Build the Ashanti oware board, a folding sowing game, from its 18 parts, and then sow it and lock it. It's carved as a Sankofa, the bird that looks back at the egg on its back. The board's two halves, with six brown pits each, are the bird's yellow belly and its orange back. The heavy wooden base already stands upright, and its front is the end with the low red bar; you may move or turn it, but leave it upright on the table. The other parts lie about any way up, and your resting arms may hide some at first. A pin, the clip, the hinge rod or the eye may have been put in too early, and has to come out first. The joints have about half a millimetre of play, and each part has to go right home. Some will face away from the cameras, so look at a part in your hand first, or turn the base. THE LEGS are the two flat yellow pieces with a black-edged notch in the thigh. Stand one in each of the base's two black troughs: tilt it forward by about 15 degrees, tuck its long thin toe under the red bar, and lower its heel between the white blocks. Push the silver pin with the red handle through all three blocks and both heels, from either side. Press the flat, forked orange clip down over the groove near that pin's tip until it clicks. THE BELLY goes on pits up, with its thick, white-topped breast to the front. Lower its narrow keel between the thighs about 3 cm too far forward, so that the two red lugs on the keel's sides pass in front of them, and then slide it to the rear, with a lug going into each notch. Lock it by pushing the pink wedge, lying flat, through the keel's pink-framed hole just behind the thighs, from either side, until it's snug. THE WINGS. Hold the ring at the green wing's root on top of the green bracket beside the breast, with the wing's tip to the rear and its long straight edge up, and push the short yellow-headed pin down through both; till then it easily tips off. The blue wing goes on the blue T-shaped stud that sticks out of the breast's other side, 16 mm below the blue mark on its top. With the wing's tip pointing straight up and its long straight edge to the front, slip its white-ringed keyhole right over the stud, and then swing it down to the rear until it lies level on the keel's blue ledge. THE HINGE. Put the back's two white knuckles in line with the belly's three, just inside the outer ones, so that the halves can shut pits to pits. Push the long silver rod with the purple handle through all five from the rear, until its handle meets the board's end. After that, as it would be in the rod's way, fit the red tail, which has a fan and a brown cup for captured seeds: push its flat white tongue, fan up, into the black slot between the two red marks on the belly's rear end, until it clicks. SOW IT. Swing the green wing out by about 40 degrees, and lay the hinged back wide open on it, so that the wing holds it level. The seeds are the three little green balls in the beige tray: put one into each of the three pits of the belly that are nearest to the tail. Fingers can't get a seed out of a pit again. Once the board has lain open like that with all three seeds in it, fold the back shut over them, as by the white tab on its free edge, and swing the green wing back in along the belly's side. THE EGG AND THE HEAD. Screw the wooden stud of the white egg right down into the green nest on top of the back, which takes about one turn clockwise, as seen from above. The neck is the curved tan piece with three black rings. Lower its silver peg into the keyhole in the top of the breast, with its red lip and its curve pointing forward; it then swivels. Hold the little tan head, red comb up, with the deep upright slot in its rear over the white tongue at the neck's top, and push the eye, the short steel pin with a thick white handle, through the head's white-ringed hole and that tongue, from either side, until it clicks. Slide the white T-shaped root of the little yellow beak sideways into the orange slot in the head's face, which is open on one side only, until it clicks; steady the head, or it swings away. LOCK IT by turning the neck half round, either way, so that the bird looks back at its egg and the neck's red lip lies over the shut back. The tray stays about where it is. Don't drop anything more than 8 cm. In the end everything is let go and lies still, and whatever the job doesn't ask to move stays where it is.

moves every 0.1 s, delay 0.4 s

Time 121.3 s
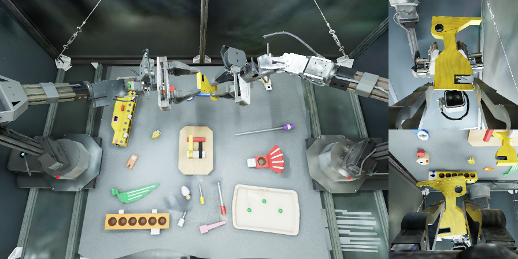C571 R513655335418558500498498400026 L505644335600492505494492599050

R508497503
R504501502
R503501502
R503501503
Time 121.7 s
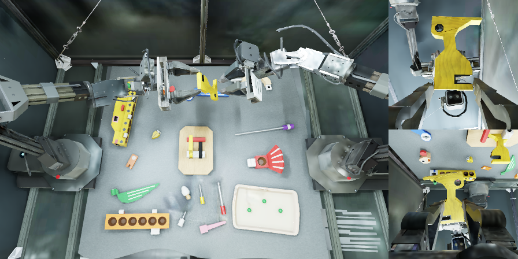C571 R520650335418557501498499400026 L505644335600492505494492599050

R503501502
R502501502
R501500502
hold
hold
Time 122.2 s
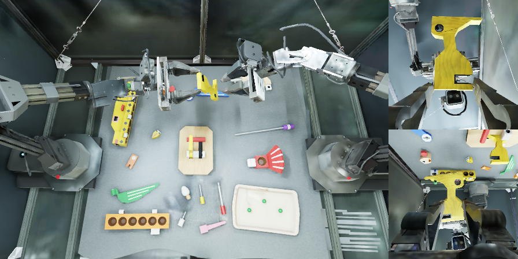C571 R520650335418558501498498400026 L505644335600492505494492599050

hold
R504494500 L501495497499502501490
R508489499 L502489493498503502490
R515481497498499498500 L504489486496505505490
R519475497497499497500 L504491479495507506490
R526472496497500494500 L505496475494507508490
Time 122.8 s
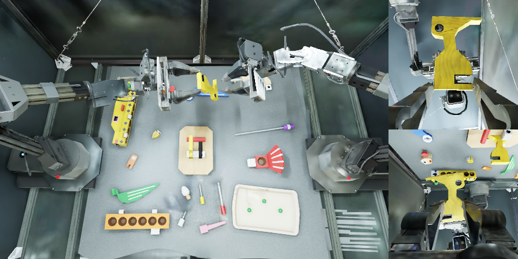C571 R522649335418558501497498400026 L505644335600493504496493600050

R531472497498502492500 L504502473494507510490
R527477497499502492500 L503502477495506509490
R529480498499503491500 L502506477495505509490
R533482499498505489500 L501510477494505511490
